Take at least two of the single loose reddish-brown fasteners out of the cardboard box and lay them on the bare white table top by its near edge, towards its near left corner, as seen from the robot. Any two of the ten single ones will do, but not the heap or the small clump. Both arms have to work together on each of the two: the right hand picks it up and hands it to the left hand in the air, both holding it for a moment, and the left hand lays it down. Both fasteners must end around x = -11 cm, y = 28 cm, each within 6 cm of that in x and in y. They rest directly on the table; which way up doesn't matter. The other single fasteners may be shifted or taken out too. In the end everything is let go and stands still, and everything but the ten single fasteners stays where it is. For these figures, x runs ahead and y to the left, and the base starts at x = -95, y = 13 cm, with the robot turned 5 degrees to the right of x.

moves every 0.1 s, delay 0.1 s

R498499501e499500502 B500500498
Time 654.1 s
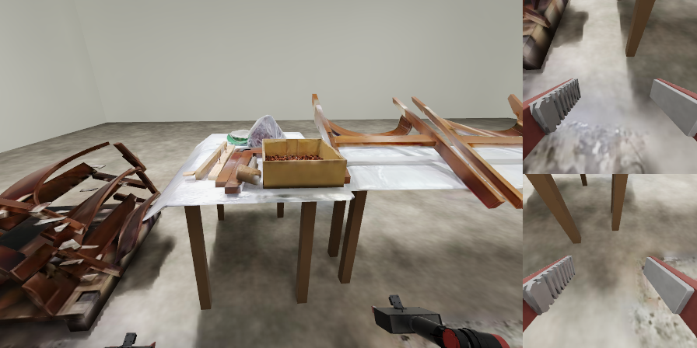C523 R604673382503567574600498498070e605635257 L405691366501569572600499500070e400638241 E500523

R492499501498498500500e496499507 L502498501
R486494505496496500500e493497515 L502497501
R479489508494495500500e489495523 L501498501
R474483509493493500500e486493528
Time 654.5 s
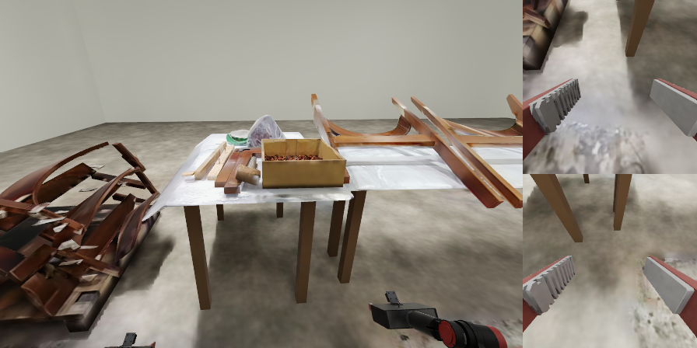C523 R601671384501569572600497502070e603634261 L405691366501569572600499500070e400638241 E500523

R468478509492491500500e484490532
R463472508492489499500e482486536
R459466505491487499500e480482538
R457461501491486499500e478478540
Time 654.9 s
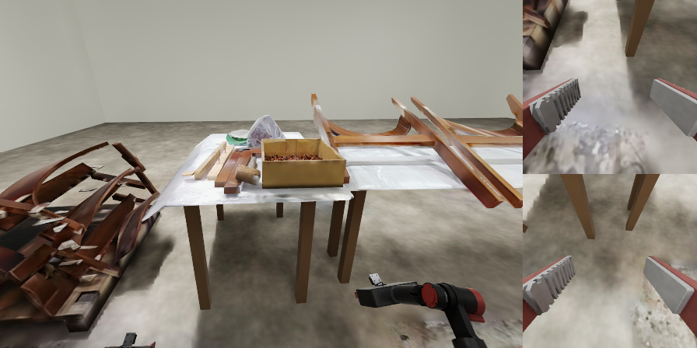C523 R590661387495576565599496513070e598630273 L405691366501569572600499500070e400638241 E500523

R456456497491484499500e477474539
R455452491491483498500e477470538
R457449485491483498500e477468536
R459448480492482497500e477466533
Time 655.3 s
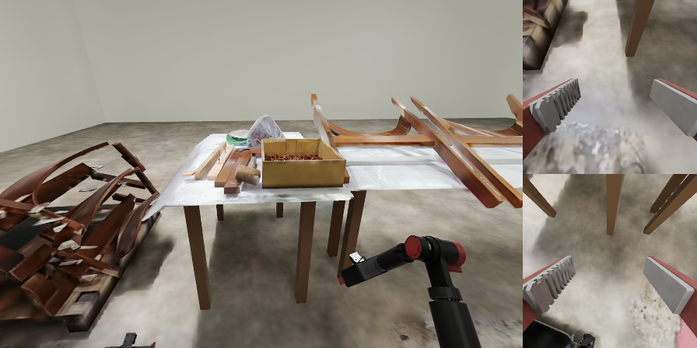C523 R570640386483585550592496538070e587618292 L405691366501569572600499500070e400638241 E500523

R463449476492482497500e478465529
R467450472492482497500e479464525
R471453470493483497500e481466520
R476458469494485497500e483470516
